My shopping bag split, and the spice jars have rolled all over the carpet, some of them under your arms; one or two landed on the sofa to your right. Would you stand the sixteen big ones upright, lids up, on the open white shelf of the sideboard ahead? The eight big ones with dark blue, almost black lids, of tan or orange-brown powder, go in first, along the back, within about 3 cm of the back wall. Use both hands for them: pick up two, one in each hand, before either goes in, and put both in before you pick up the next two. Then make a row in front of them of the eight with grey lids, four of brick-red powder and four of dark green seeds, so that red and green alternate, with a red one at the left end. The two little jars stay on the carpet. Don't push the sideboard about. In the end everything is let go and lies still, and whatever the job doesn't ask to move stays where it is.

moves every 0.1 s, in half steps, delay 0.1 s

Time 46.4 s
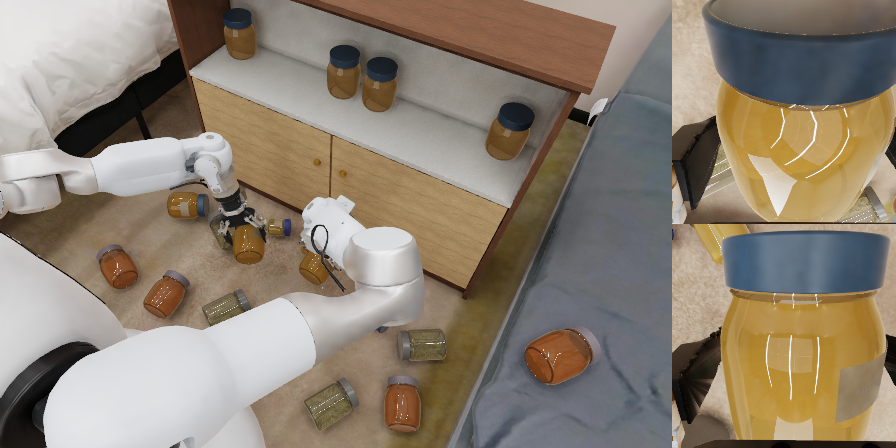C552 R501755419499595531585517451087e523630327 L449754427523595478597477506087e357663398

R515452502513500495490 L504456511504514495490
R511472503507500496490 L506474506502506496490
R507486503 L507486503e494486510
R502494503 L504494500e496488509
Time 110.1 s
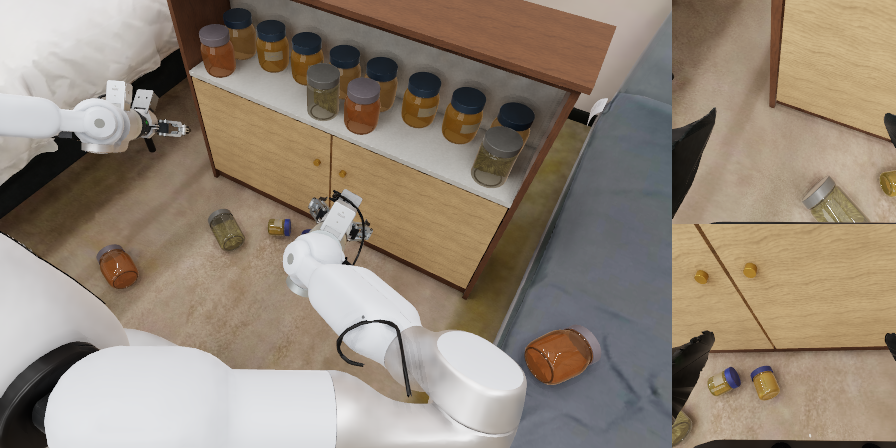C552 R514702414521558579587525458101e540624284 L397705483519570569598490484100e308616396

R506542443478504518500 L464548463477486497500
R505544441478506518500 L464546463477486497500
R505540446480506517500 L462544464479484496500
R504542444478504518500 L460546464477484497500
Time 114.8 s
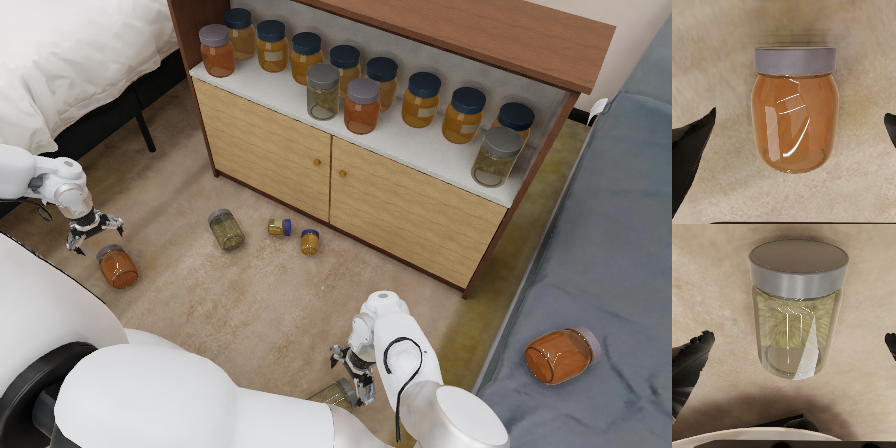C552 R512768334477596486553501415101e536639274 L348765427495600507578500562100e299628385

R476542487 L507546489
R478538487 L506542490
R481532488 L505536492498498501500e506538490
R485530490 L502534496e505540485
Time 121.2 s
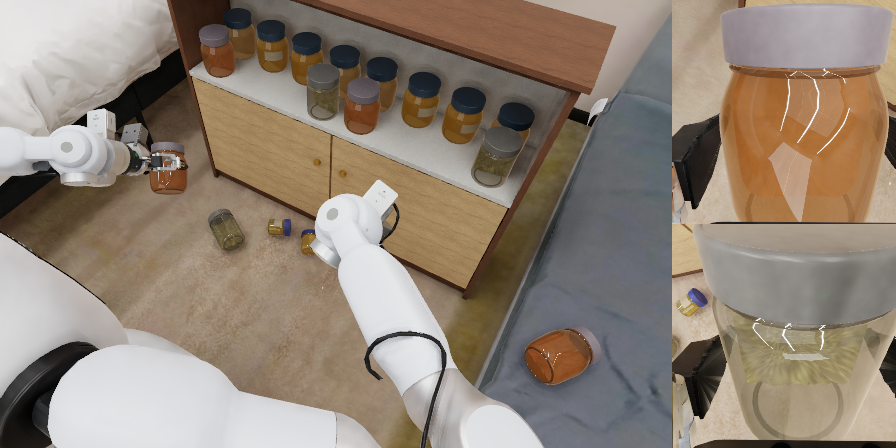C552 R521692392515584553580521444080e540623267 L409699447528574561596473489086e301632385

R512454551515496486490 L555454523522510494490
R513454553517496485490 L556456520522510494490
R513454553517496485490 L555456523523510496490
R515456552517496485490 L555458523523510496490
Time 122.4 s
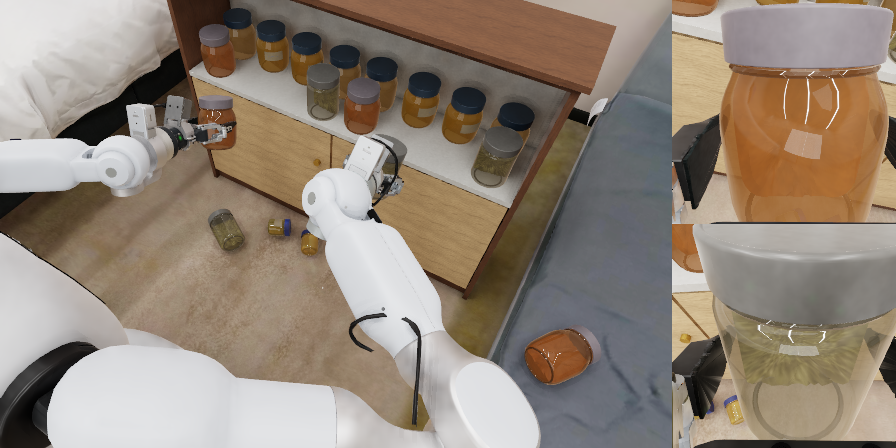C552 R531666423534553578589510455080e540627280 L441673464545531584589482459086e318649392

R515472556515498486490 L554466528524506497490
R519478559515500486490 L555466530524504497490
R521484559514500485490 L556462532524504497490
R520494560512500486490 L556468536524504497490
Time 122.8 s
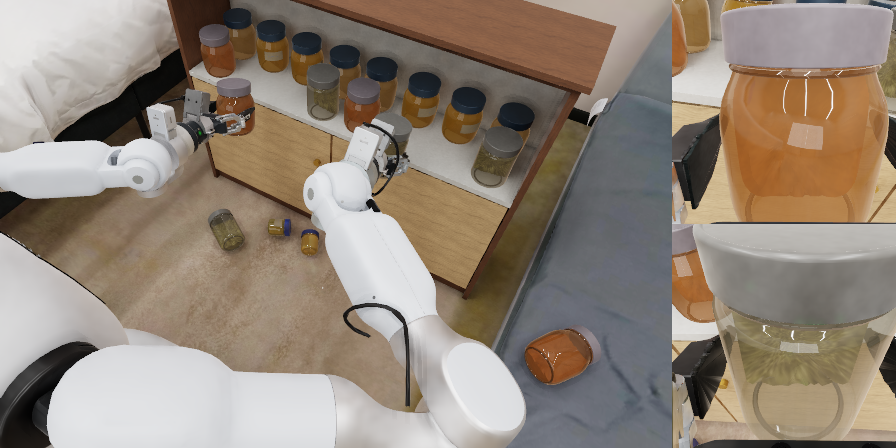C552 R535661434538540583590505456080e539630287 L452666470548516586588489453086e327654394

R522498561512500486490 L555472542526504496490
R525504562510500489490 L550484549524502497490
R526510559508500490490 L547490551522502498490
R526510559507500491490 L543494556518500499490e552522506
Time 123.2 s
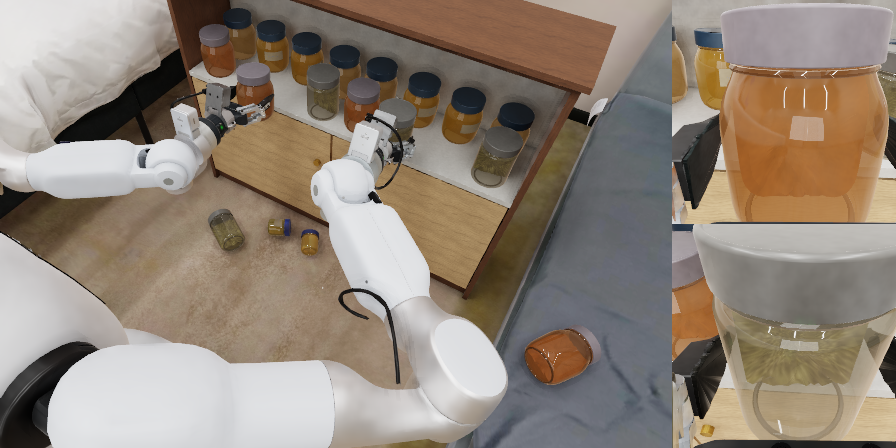C552 R540662445541531586590500456080e536633295 L462662480550500587587496450086e337657397

R526512559504500495490 L542496559515500498490e554520505
R523508554e482520541 L537500562511500498490
R519502544e484518535 L532502562509500499490
R509502527 L521496539506500499490
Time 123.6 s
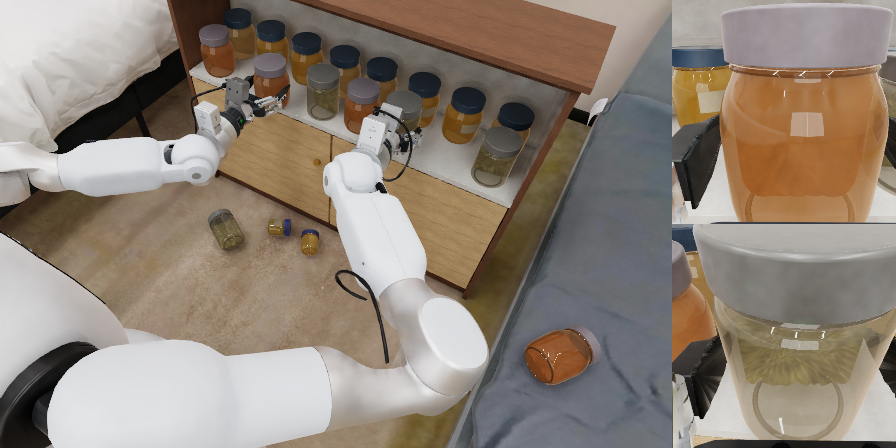C552 R545664456542528586590499456080e534635302 L470663492550493586586500449086e346660398

R506506518 L518498531
R506502515 L523498531
R504500511 L517496525
R504500511 L512496516
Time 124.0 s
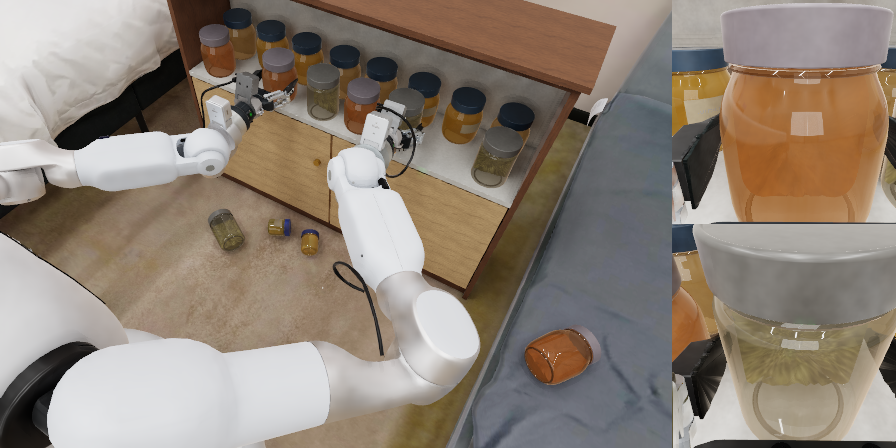C552 R546666458542529586590499456080e533636305 L473664498550492586586501450086e352660400

R505500513 L511498514
R506504515 L511502514
R505506513 L510504513
R502502508 L508500505
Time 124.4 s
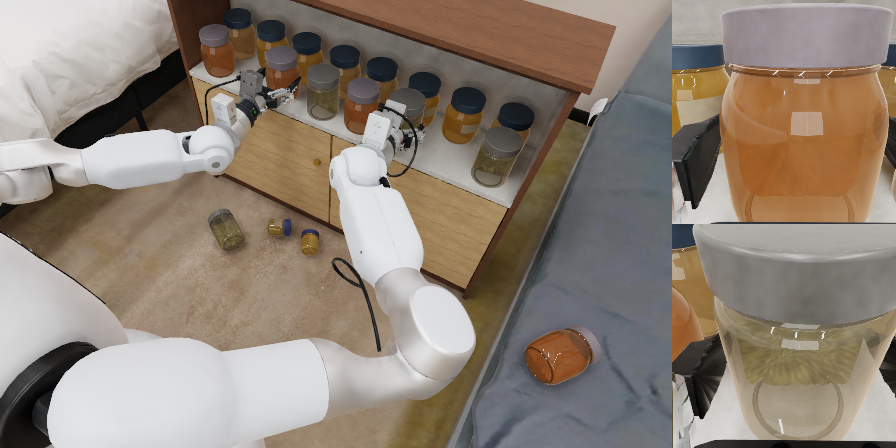C552 R547667460542529586590499456080e532637307 L475665501550492586586501450086e355660400

R501504506 L507502503e510508494
R501508506 L507502503e510510494
R501510506 L504506502
R502510503 L504508502
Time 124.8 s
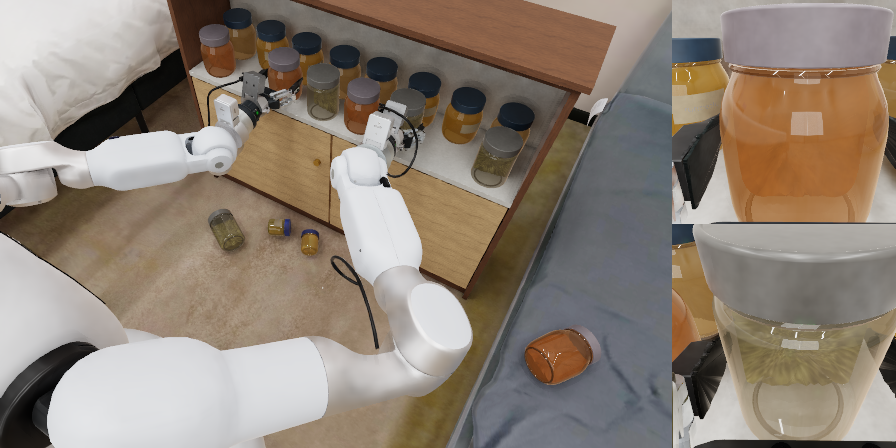C552 R547669461542529586590499456080e531637308 L475667501550493586586501450086e356661399

R502510503 L505508501
R501508502 L504506500
R498504501
L502498496
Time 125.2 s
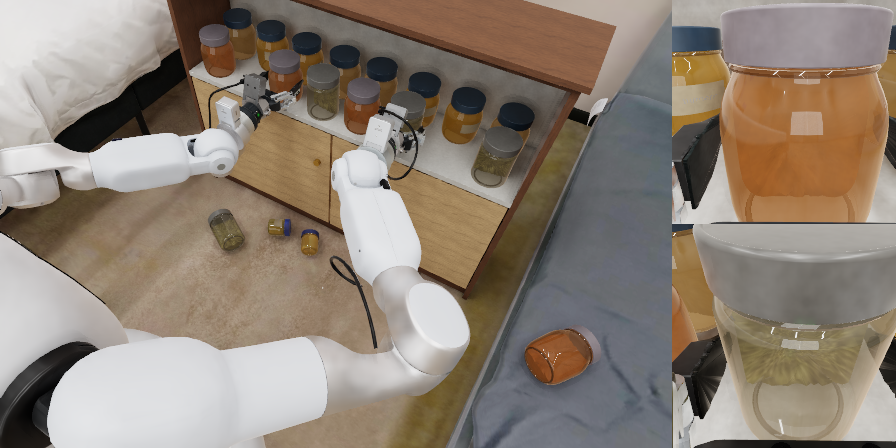C552 R548670461542529586590499456080e531638308 L476669502550492586587500450086e357662399

L502498496
L502498496
L502498496
hold
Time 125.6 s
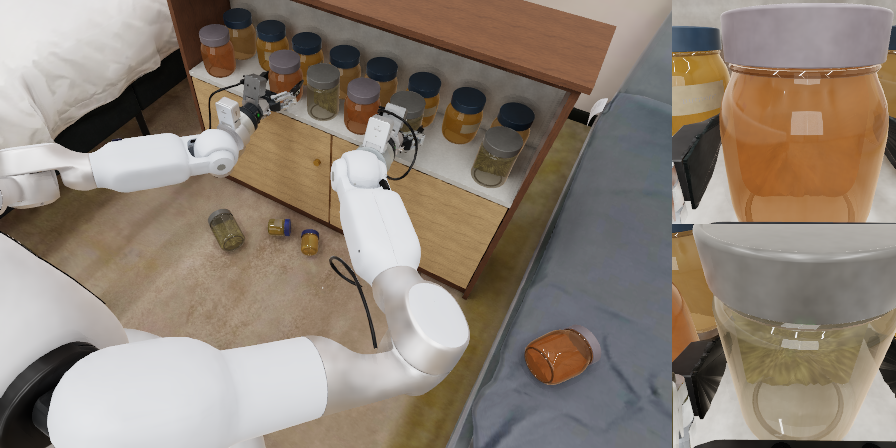C552 R547670462542528586590499456080e531638308 L476669502550492586586500450086e357662399

hold
hold
hold
R500500500502500499514 L500498500500500500514
R500500500502500499510 L500498500500500500510
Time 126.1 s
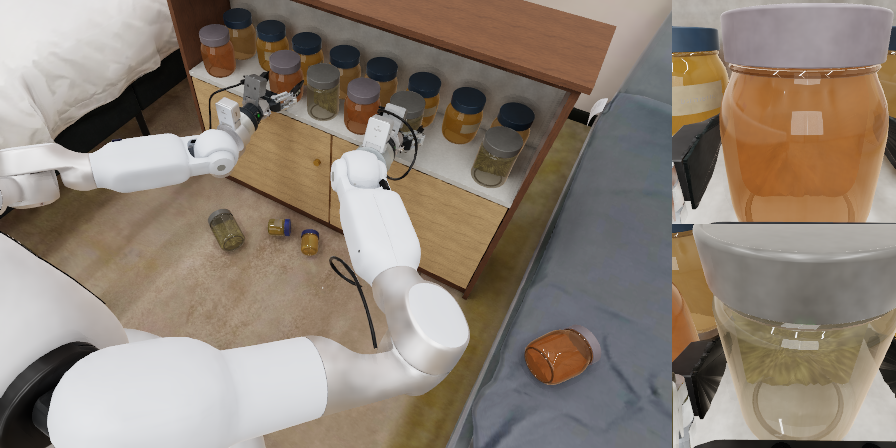C552 R547669462542527587590499456081e531638308 L476668501551492586586500449087e357662399

R500506500498500501508 L499500503500498500508
R499508498 L498508504
R502504499 L498508501
L500504500
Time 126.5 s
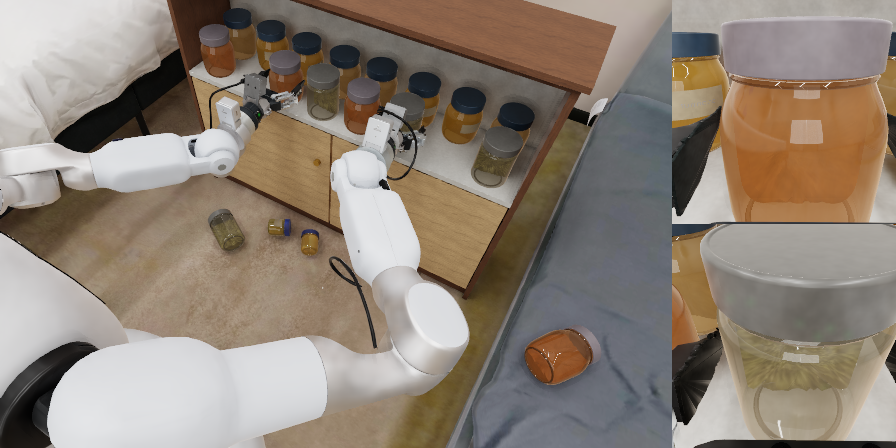C552 R547669462542527586590499456089e531638308 L476668502550491586586500450095e357662399

L500504500
R491498482 L491502485
R484492465 L483500471
R476490449 L475500454
R475486438 L469498444
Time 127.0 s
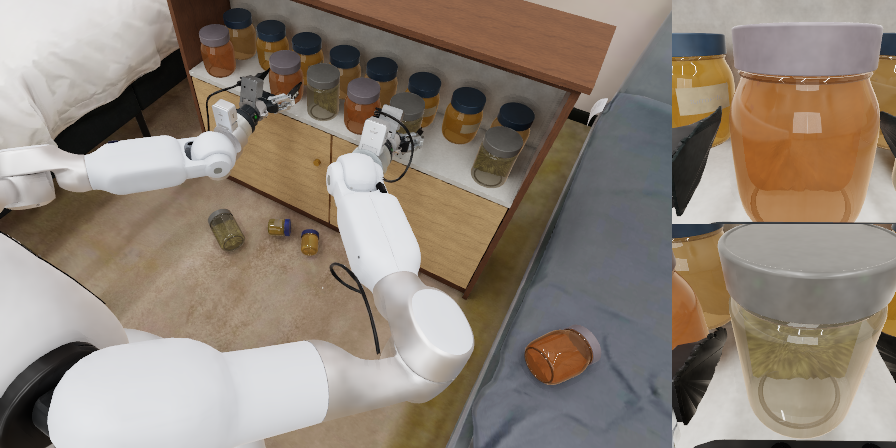C552 R544668456542527586590499456089e533637303 L473667497549491587587500451095e353662398

R478486432 L469506440
R483486429 L467510441
R502490429 L467524448493504500500
R515492431 L469534456488504500500
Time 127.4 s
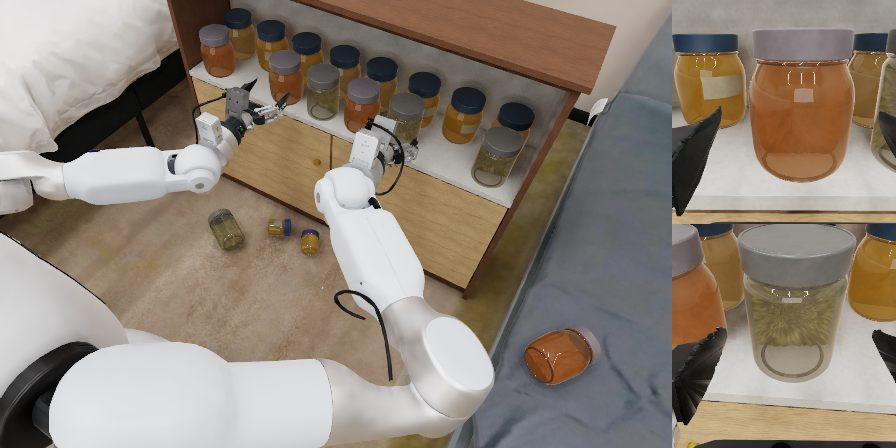C552 R540665444541527587590499457089e536636292 L466669486550493586586499450095e344663395

R536494435501502502512 L471546471482504497506e461512474
R549496438502502503512e509492429 L474554480476504495506e466512474
R557500440502504503509e506492431 L471558490470504497505
R559506439500504504500 L474556492467504496500
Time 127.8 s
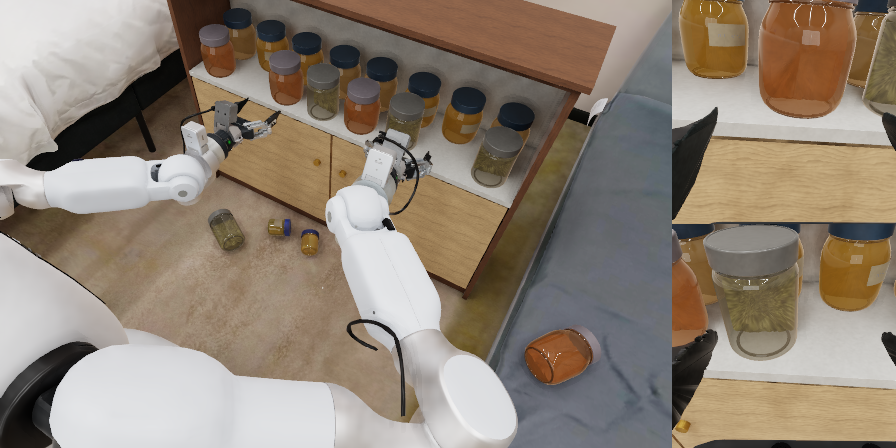C552 R548663432542527587590502456100e538633280 L461681481553507584584488448100e336664391

R555508439499504505500 L473550493466502494500
R558502437496508505500 L474552492465502495500
R555502439492510507500 L474550492466500497500
R551502442488510507500 L474548492467500496500
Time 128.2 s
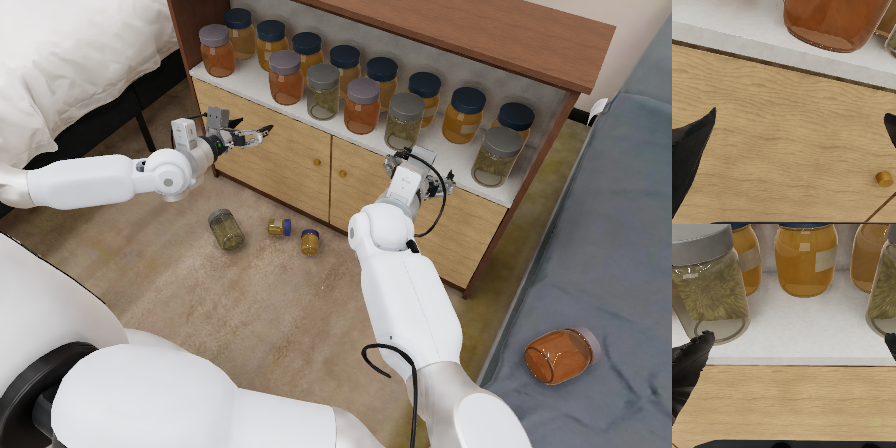C552 R558664421543532584588506453101e539629269 L456692480555527579583472452100e331663389

R551500442484512507500 L476550491467498496500
R553496440482516509500 L471552494467496499500e487506487
R551492442482516509500 L473550493467496499500
R548494444482516509500 L473550493466494497500
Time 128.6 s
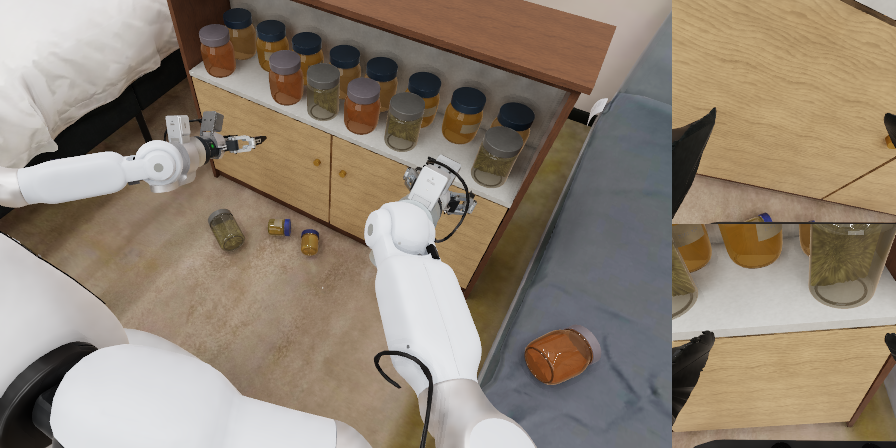C552 R567667409548547574582505444101e539625263 L451703477554545571583459462100e328663387

R548494444482516509500 L471552494467494499500
R546494445482516509500 L469550495467494499500
R551494444482518509500 L467552496466492502500
R551498444482518509500 L468552498466490502500
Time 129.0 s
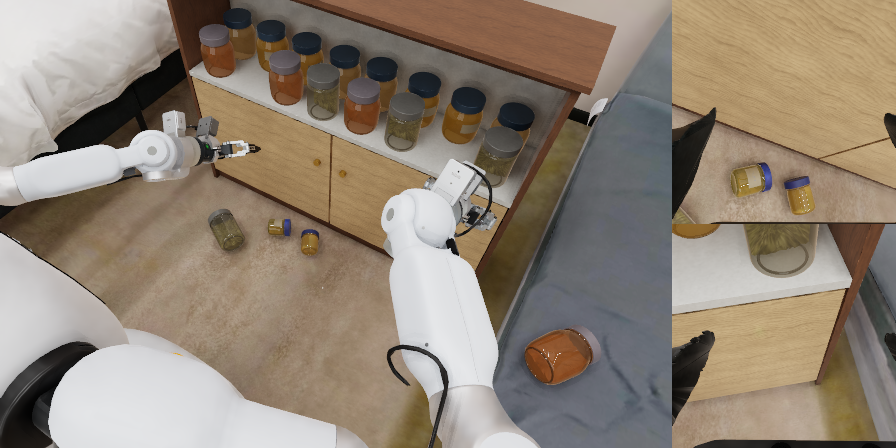C552 R575668397552561560575502434101e539621261 L446715474552562559584451477100e328663387

R548498444482518506500 L473548498468490501500
R547500442482518506500 L472548496469488502500
R543502444482516509500 L472550496468488505500
R545502443482516509500 L474550495467488503500
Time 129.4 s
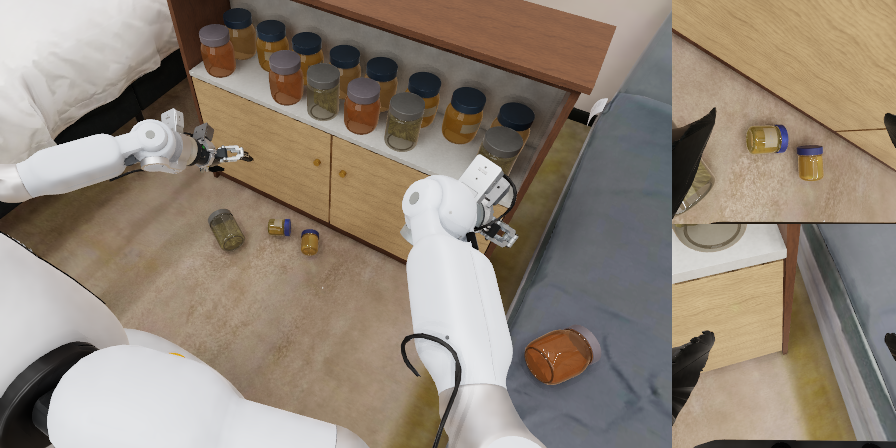C552 R584671385554572544567496425101e540619261 L440726472546576545586450497100e330664388

R547502442481518507500 L473548498468486505500e528512504
R545504443481518507500 L470550497469486507500e531512505
R540504446484518507500 L474548495468486505500
R540506446482518509500 L469548495469486507500
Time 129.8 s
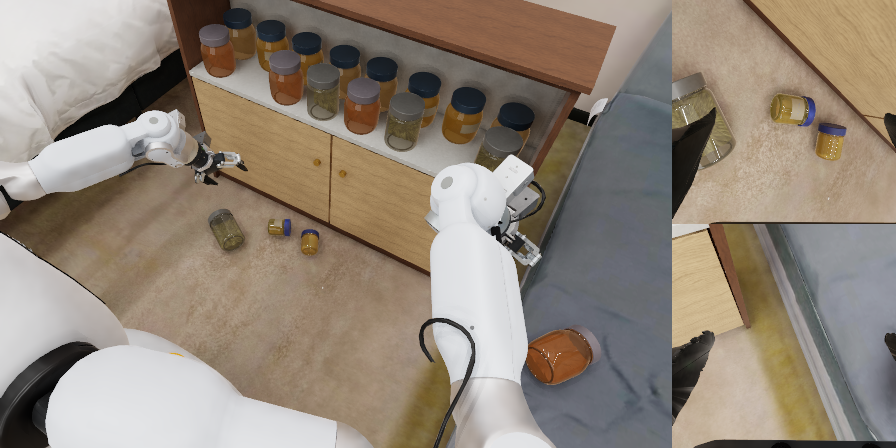C552 R592673372554580526557489419101e540617262 L434737469539587529588455516100e336666389

R541508443481518507500e505472516 L469548495470484508500
R539510444481518507500e506468518 L471550494470484508500
R542502442480516505500 L473550493470484508500
R542500445481516504500 L470548492469484511500
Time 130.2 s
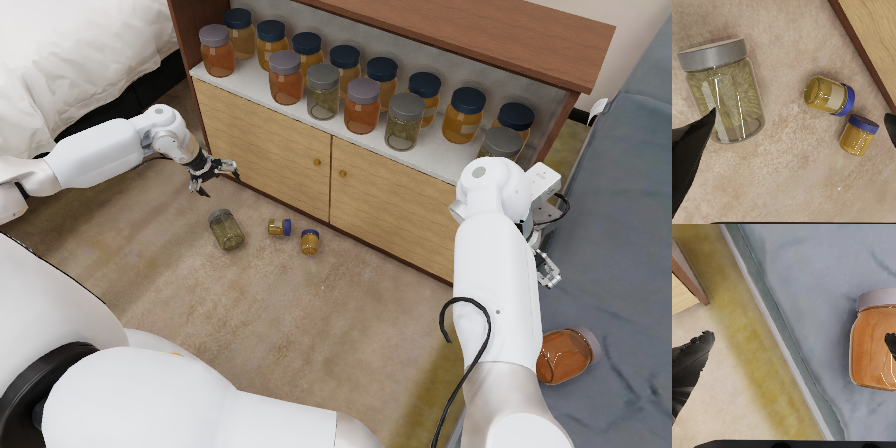C552 R599676359550586507548479415101e541613265 L428747467531594513587466535100e343666392

R539506444481516504500 L471546494474486511500
R538504447481514504500 L475542496480488510500e531486521
R528492469488508500500e502440520 L484526496490492506500e515484517
R527482479493504497500 L484518500494496506500
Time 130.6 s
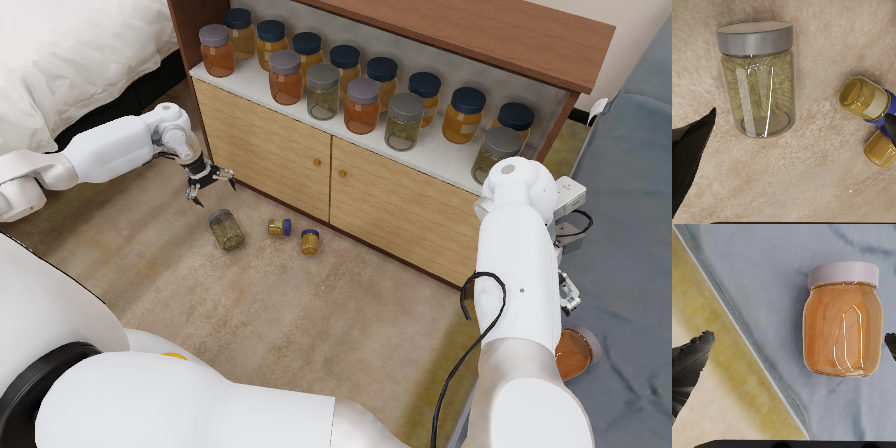C552 R605680348547588491541470414101e542605269 L423755465525597501586478546100e349665395

R522490478495504499500 L487518498495498503500
R517498481 L489514497
R511498487496502500500e497466507 L494512494497498502500
R509498488e497466507 L494514494
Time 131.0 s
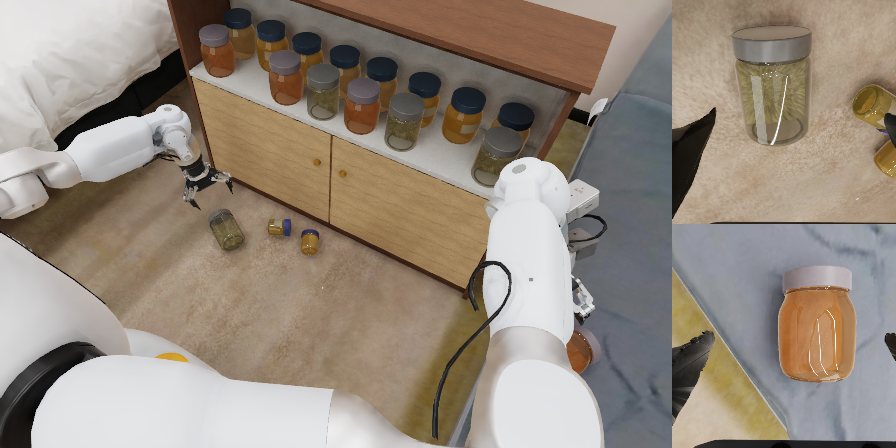C552 R607681344546588487539467414101e542600269 L421758465523597499586480548100e350664396

R515492486 L492516495496498500500e498490508
R513494487 L491516496e496488509
R509500488 L485508502
R507502489498502501500e498478504 L490506499
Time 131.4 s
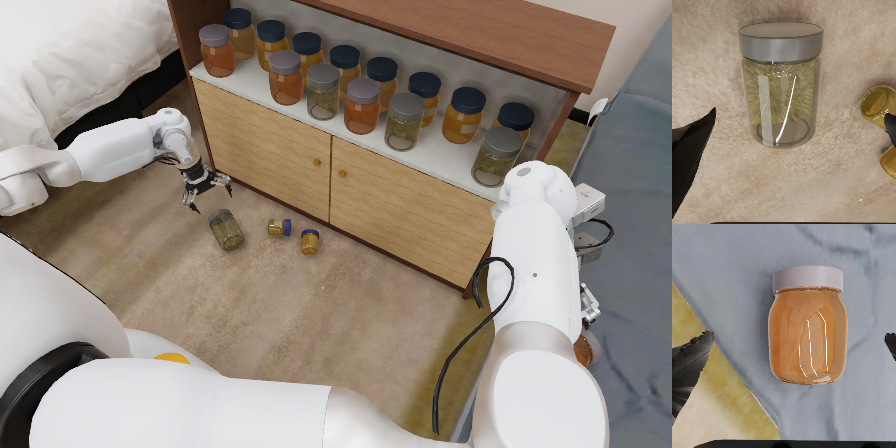C552 R610680342546588487539466414101e541596270 L419761464523597497585481549100e350664396

R507502489e497474507 L492508498
R511492491 L492512498499500503500
R509494492 L491512496
R509500488 L493512497
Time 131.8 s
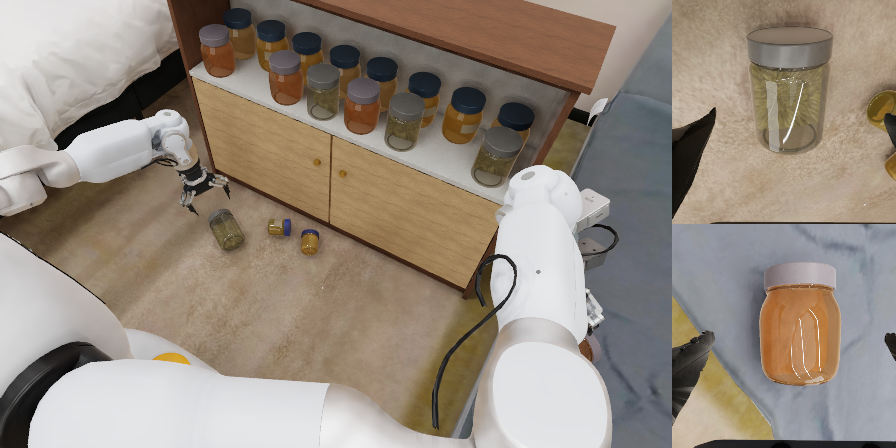C552 R611681340546588486539466414101e541594269 L418762464522597497585482549100e350663396

R506502487e497484499 L495508496
R503502493e498482504 L495506496e497492507
R503494501 L497504499e497490507
R501494506 L495500503
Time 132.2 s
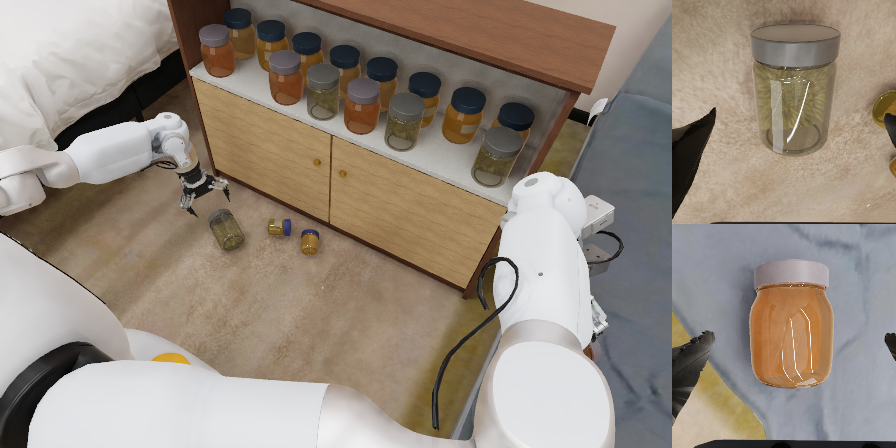C552 R612681338546588485538466414101e541592269 L418764463522597497585482549100e349663397

hold
hold
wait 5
R502516496 L507514496
R506532490498500501500 L514530492
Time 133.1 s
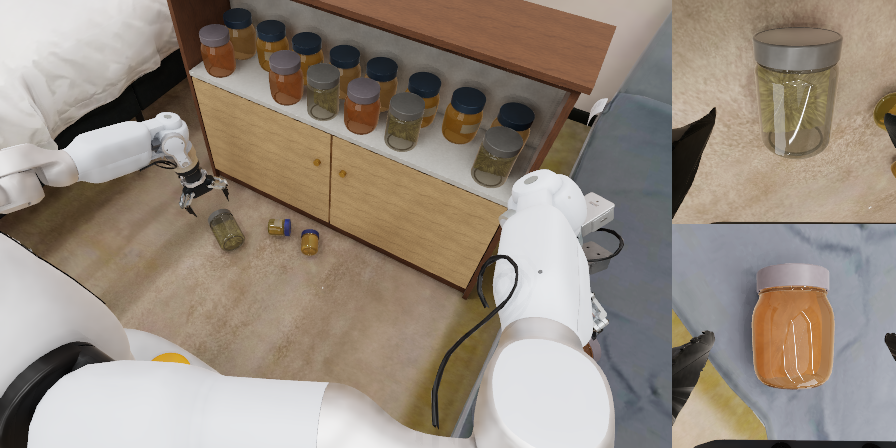C552 R612681339546588486538467414101e541592269 L418764463522597497585482549100e350663397

R508548482 L517544485
R509556480497500502500 L518550483497498499500
R508552482 L513546483
R509542483e500500516 L508540486
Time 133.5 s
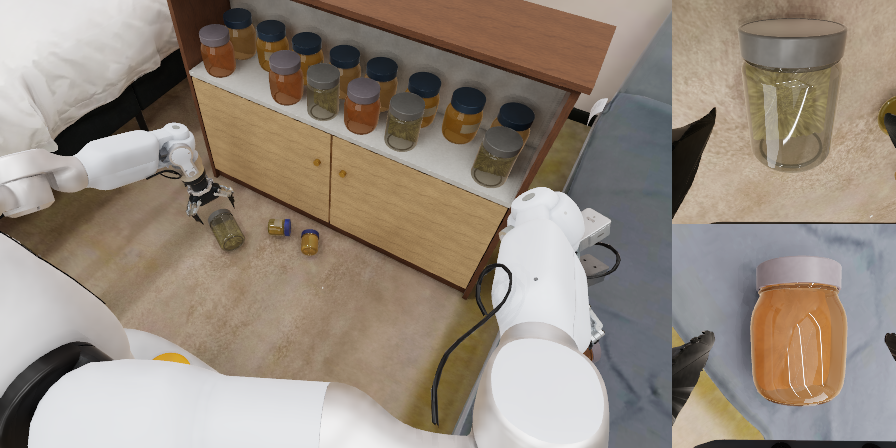C552 R614691337545588486539466414101e541594271 L421772461523597497585482550100e355665396

R506536487e500496516 L509536488
R510530489 L509534488
R511528491 L510532489
R508534486 L509532492
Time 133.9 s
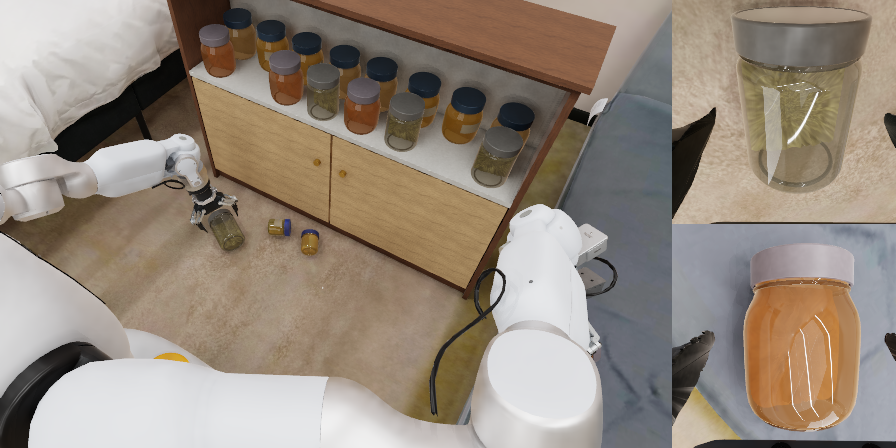C552 R615697335545588486539466414101e541594273 L423779459523597497585482550100e360667395

R508536486 L509532492
R509536488e502502520 L509534492
R512532488e500498523 L506530494
R514524492 L503524498
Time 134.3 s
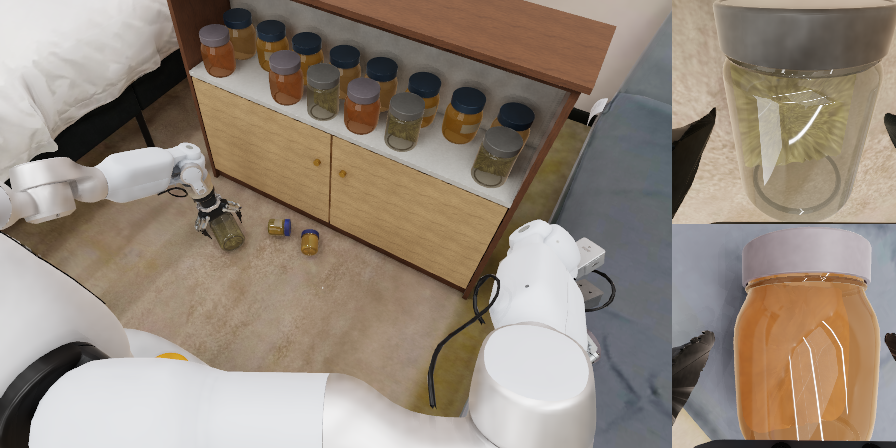C552 R617704333545588485539466414101e541595275 L425785458523597497585482550100e365667395

R505510497498500501465 L502512499499502503466
R496506493498500501465 L503504493499502503466
R495500496498500501473 L504498495500500500473
R496496498498500501480 L502494496500500500487
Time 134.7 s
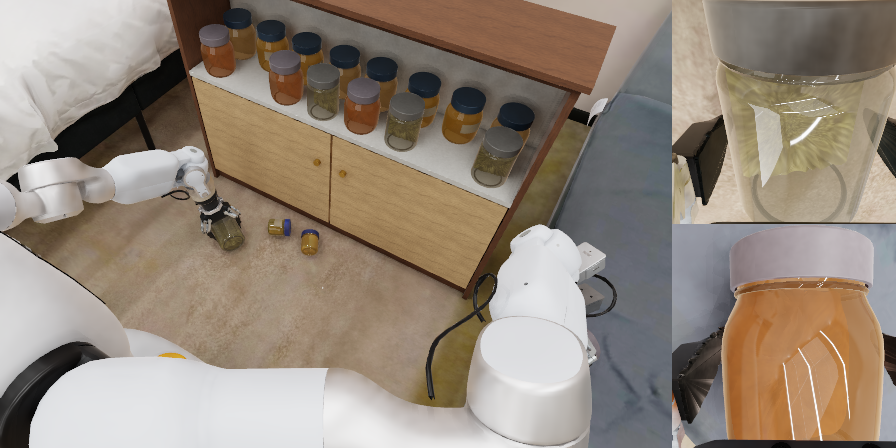C552 R618705333545588485539466414087e541595276 L426787458522598496585483550080e367667395

R496482498498500501480 L500494500500500500487e488492507
R496468500500500500480e496476498 L504492502501500497487e489492509
R497444507503500498490e495466484 L499484505
R496424509504498495490 L500476504
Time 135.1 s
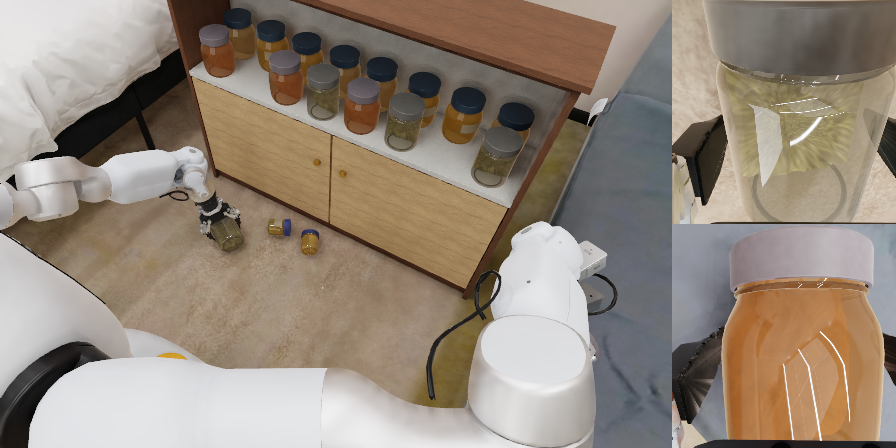C552 R616701332544589484539465415087e541592274 L425785457522598496585483550080e365667395

R498434513504498495490 L504480502
R494444513506496494490 L505474501
R488444514509494492490 L503464501
R486452520513494490490 L502450503
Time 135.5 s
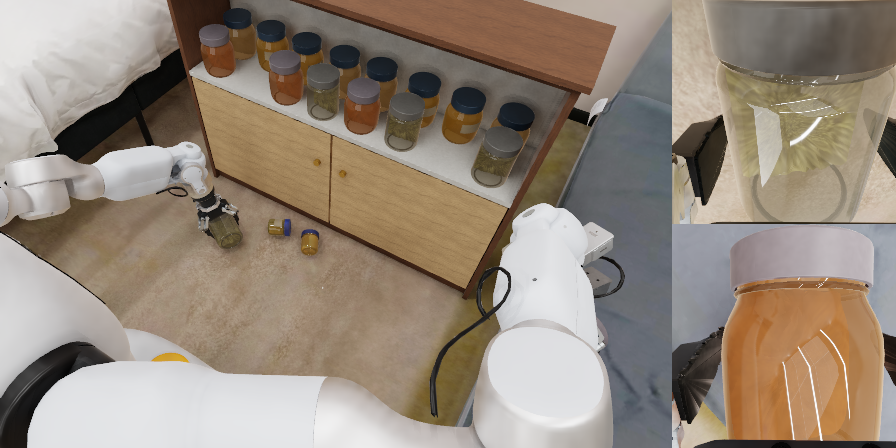C552 R614689334548587488540467415087e540589269 L424780457522598496585483550080e359666396

R488464523514494492490 L503444505503502498490
R480478533514492489490e493492472 L506442506507504496490
R475486540517490485490e494494474 L507440503509506495490
R465490551520486483490 L504444502509506495490
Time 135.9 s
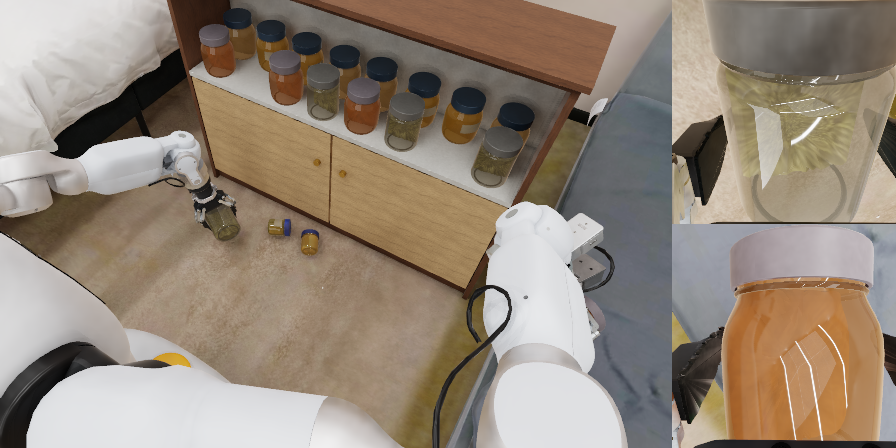C552 R610685340555583500542472414087e539588261 L424770458522597499586481548080e351664396

R460492559525486480490 L505446504510506494490
R461496551523486484490 L505452504510508494490
R462500541518488487490 L503456505512508493490
R476500526513492490490 L504460507513508495490
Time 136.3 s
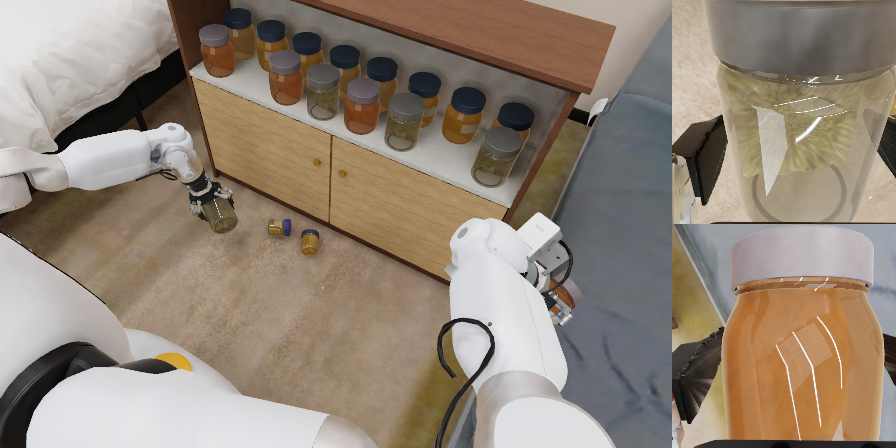C552 R604682351565574518547480414087e538590257 L424761458526596505587474542080e342662395

R481502518509494495490 L504460507513508495490
R490498515507496496490 L507462508513508495490
R490498515506496494490 L505466509511506496490
R494498510504498495490 L504476507507504496490
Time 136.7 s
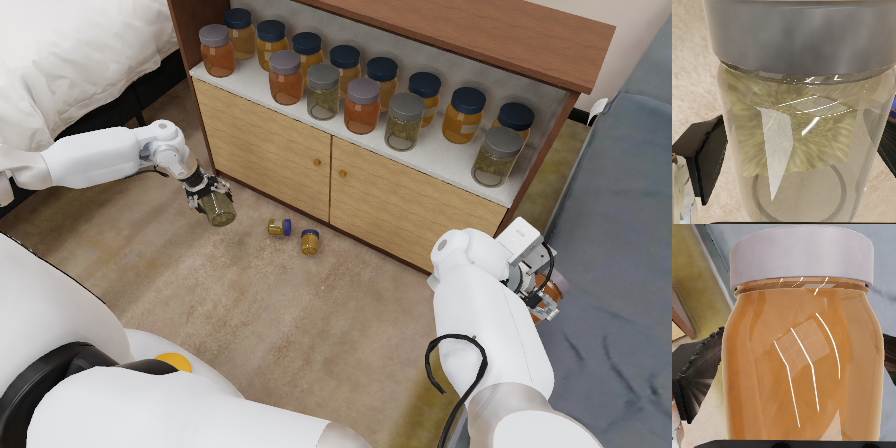C552 R601682355567570525549483415087e538592255 L424754459529595512588469535080e336660395

R493498509502498496490 L506480506505504497490
R494496510504496495490 L504480507506504499490
R494496513504496495490 L506480506507504496490
R497498507 L505486504
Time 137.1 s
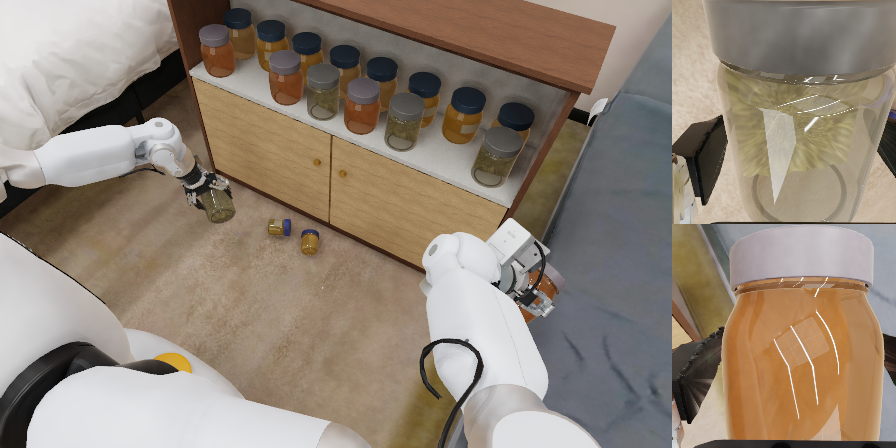C552 R600683357568568527550484415087e538592255 L425751460531594514589466532080e334659394

R495496508503498498490 L500488504
R494494513506496494490 L504484507504502500490
R494496513506498494490 L504484507506502499490
R496500505 L506488506
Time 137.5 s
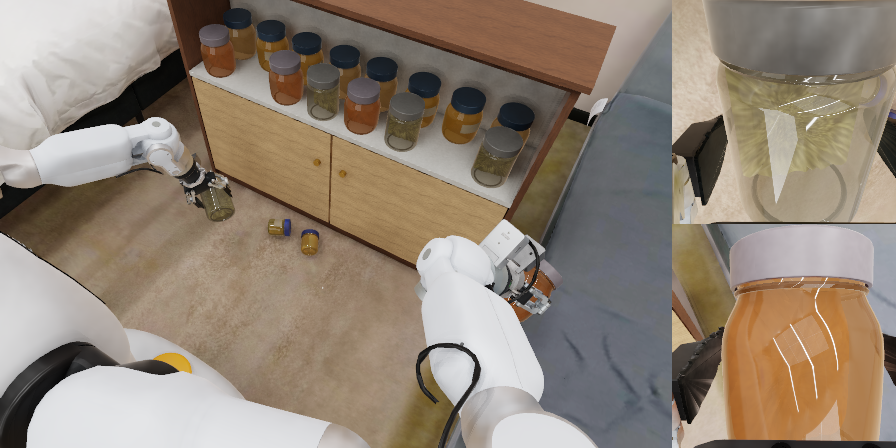C552 R599682358569566530551486415087e538593255 L425750460531594516589465530080e332659394

Re500508496 L502494503
R501496502 L502494503
R501496502 L502494503
L505496504
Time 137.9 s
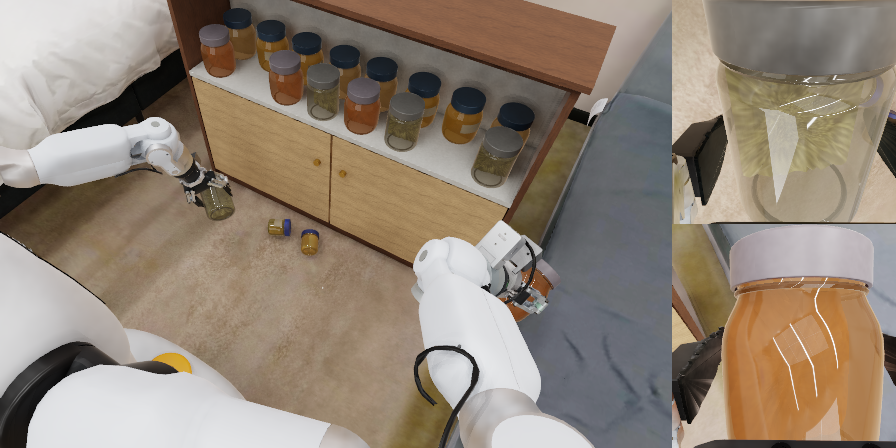C552 R598683358569566530551486415087e538594255 L425749460531594516589465530080e332658394

R501494502 L502496503
R501494502 L504496502
L503498501
hold
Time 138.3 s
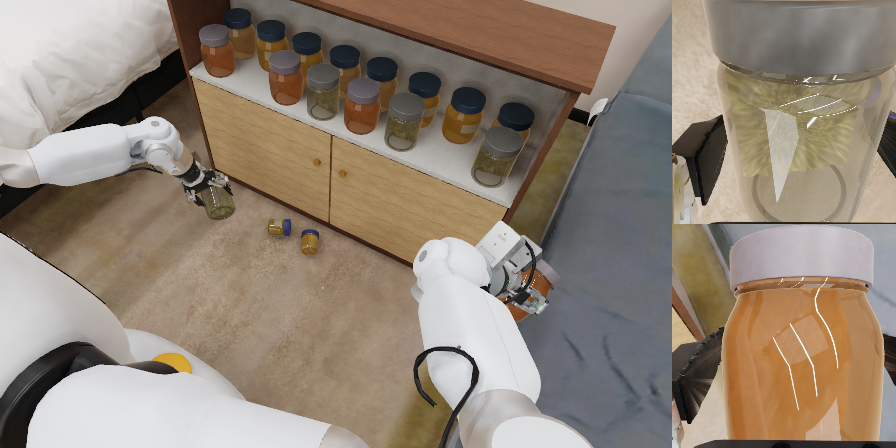C552 R598682358569565531551486415087e538593255 L425749461532593517589465530080e332658394

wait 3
R499498517 L502482503
R495494535502498499490 L502464508
R485488549508494493490 L506440515510504497490
R477488551512492488490 L506428518516506495490
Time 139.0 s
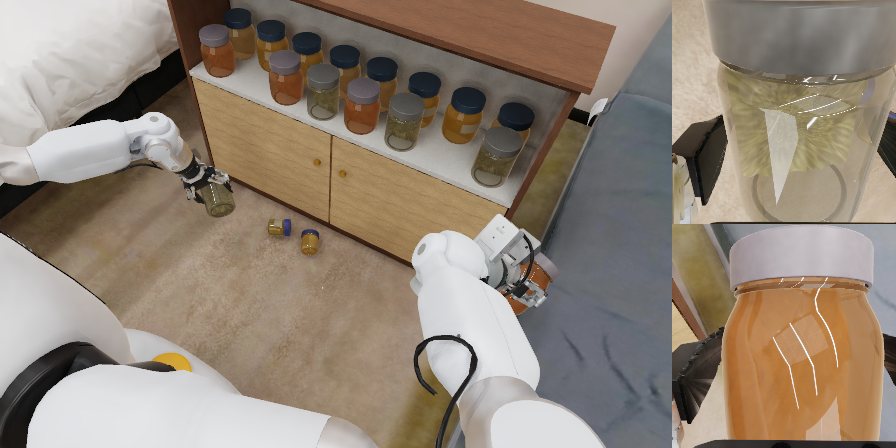C552 R598680364571563533552487415087e539593258 L426743462532593518589463528080e331657394

R474496539509492492490 L504442511512506497490
R471496538513490490490 L504442511518508499490
R471488545519490484490 L505434516526512496490
R471498534512492488490 L506446510520510495490
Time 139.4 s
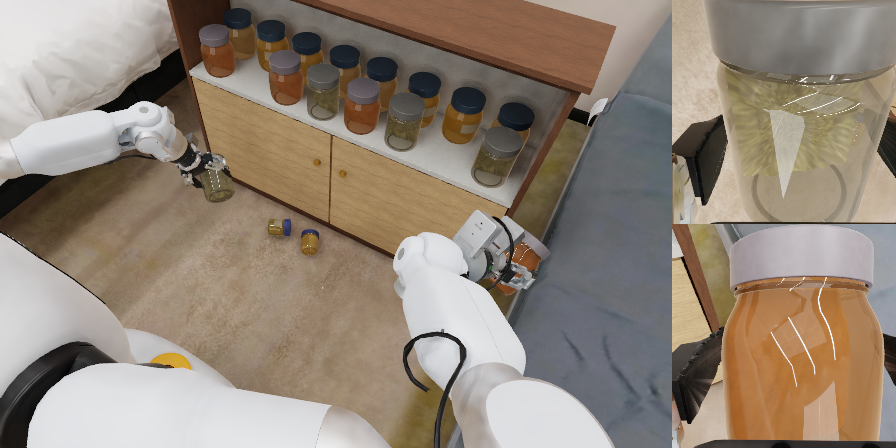C552 R593675373574551544555492417087e540593262 L427729465536588529589458517080e326653394

R468502533512490488490 L503450510521508499490e478494490
R466492541517488485490e505518520 L505440516526510501490e478492490
R469500530513490490490e506516518 L508448509520510498490
R469502530513492490490 L506448510520508498490
